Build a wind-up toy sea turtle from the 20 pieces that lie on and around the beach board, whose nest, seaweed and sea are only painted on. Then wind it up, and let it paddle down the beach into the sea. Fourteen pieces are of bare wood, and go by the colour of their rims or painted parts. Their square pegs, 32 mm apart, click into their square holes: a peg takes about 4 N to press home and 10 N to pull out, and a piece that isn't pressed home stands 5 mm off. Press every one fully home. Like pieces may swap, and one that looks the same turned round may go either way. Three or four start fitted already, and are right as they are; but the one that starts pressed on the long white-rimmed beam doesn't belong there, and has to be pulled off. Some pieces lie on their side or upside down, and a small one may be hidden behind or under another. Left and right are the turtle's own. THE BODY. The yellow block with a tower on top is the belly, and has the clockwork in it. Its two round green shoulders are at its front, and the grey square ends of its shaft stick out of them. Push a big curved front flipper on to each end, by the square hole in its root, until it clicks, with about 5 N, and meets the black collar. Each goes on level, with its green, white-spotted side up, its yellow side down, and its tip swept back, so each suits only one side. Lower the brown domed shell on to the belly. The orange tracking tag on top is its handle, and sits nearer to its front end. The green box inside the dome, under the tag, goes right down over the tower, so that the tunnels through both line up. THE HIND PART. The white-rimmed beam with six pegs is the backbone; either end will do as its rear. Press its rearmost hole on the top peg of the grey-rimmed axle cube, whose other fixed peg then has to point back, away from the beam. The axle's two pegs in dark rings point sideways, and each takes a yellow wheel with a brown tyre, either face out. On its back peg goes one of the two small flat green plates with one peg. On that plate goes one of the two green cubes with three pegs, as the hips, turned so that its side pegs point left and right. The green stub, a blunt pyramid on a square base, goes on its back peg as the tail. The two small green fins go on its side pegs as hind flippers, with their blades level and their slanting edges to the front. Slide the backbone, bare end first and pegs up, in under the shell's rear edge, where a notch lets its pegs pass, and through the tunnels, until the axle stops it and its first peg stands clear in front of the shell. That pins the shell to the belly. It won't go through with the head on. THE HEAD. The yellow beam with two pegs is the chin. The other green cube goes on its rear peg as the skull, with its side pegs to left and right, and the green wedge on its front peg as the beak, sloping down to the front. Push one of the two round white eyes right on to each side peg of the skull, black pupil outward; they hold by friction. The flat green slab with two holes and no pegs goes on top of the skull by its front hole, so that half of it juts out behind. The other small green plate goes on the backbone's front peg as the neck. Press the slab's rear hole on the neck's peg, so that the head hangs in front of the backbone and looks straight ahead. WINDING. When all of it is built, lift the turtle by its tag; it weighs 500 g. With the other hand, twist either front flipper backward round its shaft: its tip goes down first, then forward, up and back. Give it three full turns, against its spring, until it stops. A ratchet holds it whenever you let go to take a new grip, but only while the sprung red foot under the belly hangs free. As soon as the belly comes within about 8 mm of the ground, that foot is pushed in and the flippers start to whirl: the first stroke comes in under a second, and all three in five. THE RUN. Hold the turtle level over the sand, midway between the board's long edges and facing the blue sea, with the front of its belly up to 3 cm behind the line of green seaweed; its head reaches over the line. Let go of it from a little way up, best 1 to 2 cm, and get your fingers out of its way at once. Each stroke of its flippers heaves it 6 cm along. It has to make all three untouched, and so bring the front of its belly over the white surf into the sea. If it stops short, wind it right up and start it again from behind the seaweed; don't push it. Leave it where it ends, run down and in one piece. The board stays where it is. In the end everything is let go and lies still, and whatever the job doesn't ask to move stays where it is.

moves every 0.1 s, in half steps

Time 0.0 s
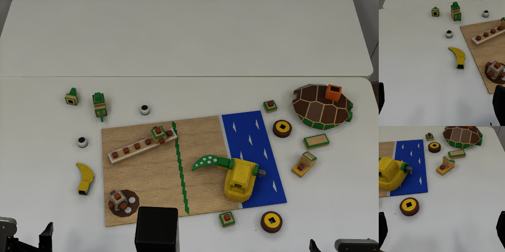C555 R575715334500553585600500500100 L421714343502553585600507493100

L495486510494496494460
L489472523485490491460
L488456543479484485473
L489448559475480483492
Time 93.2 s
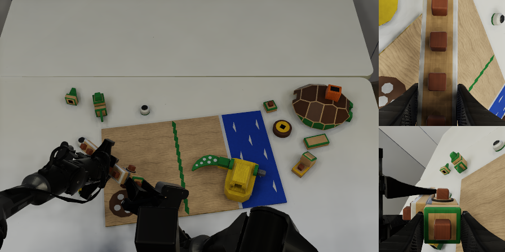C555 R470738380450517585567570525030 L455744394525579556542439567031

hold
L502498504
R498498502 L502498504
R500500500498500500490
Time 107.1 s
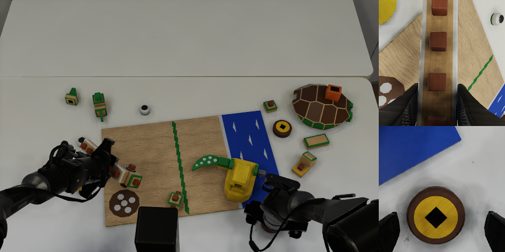C555 R553766365511597522594498465077 L455744394526579556541439567031

R496518508
R498518508
R498514506
R498508504
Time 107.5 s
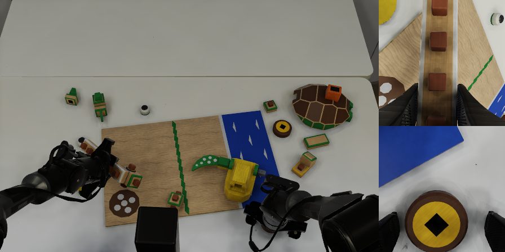C555 R553768366511597522594498465077 L455744394526579556541439567031

R496502506
R494498506
R494498506502500502460
R494498506502500502460
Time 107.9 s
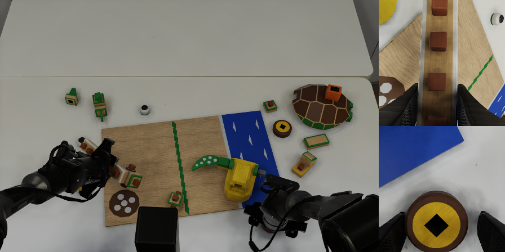C555 R553768366511597522594498465057 L455744394526579556541439567031

R494498506502500504460
R494498506502500502460
R494498506502500502460
R494498506502500502460
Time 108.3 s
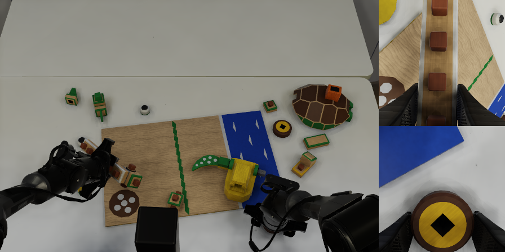C555 R554768366511597522594498465051 L455744394526579556541439567031

R492498506
R492498506
R494498506
R492498506
R492498506
R494498506
R494498506
R492498506
R494498506
R494498506
R494498506
R494498506
R494498506
R494488506 L502506498498508506490
R494476508502502502490 L504514496495516510490
R488458507504498504490 L511520489493530516490
R486446503504496506490 L515522485491538519490
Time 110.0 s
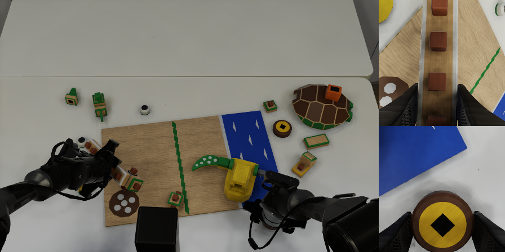C555 R552764367509597525594500466051 L457745393527582551552443564031

R468450500507488512490 L519520485491544517490
R448458499511480517490 L523518485493546512490
R430466502517474523490 L529512484496548508490
R420468504522470527490 L533510484498548506490
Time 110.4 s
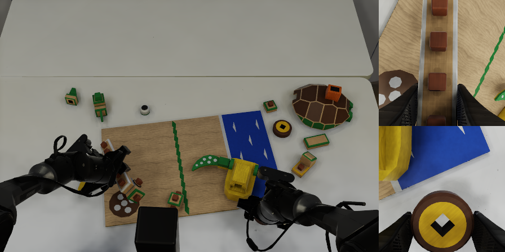C555 R545758368498595531597510476051 L462748391534585540571449549031

R416466505526468529490 L537504486500548502490
R414464503528468530490 L539502488502548498490
R416460503530468530490 L542496492506548496490
R416456503530470530490 L544492494510548493490
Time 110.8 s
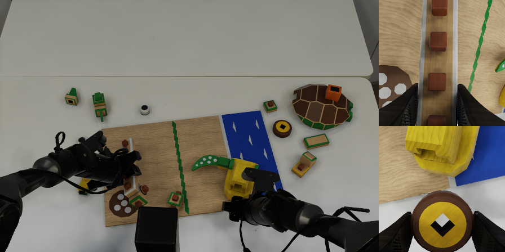C555 R532752368477588542596527496051 L469748389545584531581447527031

R412460507530470528490 L546488495511548489490
R410464509530470526490 L546484497513546487490
R408466507528472527490 L544480500517542487490
R408468505526472527490 L542478502519538487490
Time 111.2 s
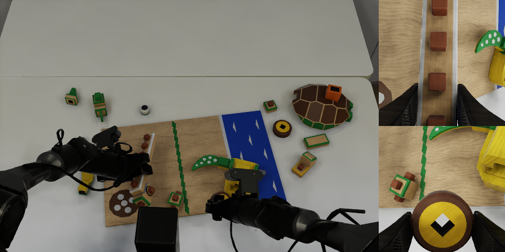C555 R518746370458576550590540517051 L476746390557578526581441501031

R428474502519478521490 L532482500513528489490
R428472494517478523490 L530482502515526487490
R421468488517476525490 L530478504517526487490
R431470490515478523490 L526480505515522487490
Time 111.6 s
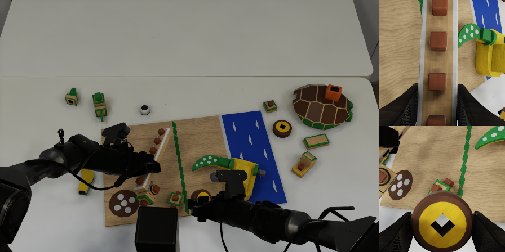C555 R507743369443565550582547532051 L481743391565572525576437483031

R431470486513480523490 L520482503511516489490
R433472486511480523490 L512486501508512492490
R437472485511482521490 L510488499506510494490
R449474491509486518490 L508492500502506494490
